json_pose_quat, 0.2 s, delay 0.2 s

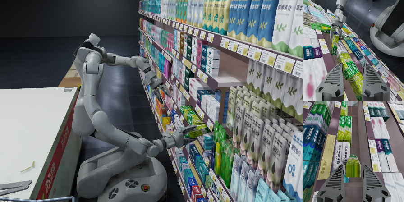R 461 -279 644, 92 40 4, -3 -2 100, 79. L 345 80 747, 45 -49 -75, -52 54 -66, 84. Camera -47 -1754 1419, 14 93 -34, 99 -15 0
{"right": {"position": [0.461, -0.279, 0.644], "rotation": [0.394, 0.382, 0.580, 0.602], "gripper": 0.079}, "left": {"position": [0.345, 0.080, 0.747], "rotation": [0.129, -0.346, 0.868, -0.331], "gripper": 0.084}}

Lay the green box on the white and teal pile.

{"right": {"position": [0.407, -0.304, 0.641], "rotation": [0.395, 0.383, 0.581, 0.600], "gripper": 0.081}, "left": {"gripper": 0.085}}
